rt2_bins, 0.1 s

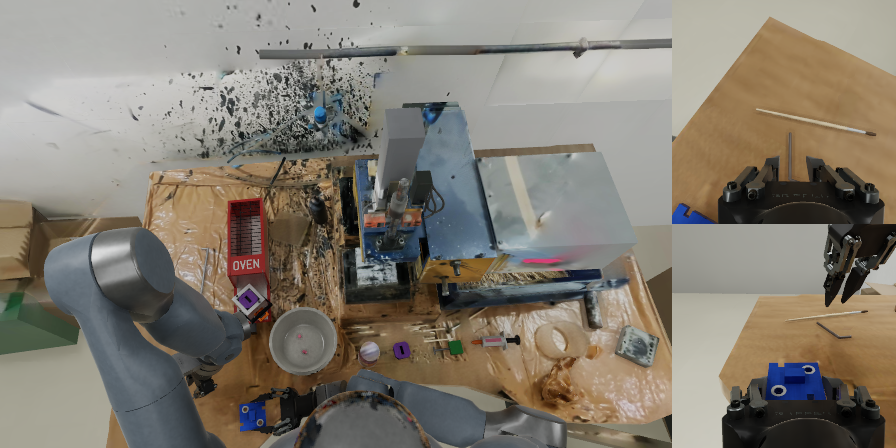R 161 209 16, -8 91 -40, 100 8 -1, 60. L 220 347 63, -18 38 -91, 86 50 4, 30. Camera 48 24 1187, 47 -3 -88, -5 -100 1

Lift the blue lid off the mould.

0 128 128 127 128 128 128 210 128 128 128 128 128 128 182
